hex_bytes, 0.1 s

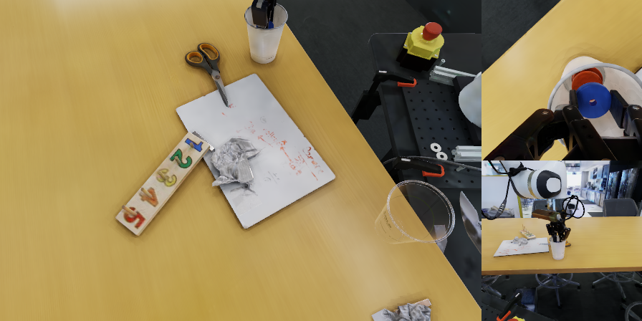R 50 457 562, 0 100 0, -32 0 -95, 37. Camera 544, -1 89 45, 100 1 0

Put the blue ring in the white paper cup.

7FD80A7D07F181982B683
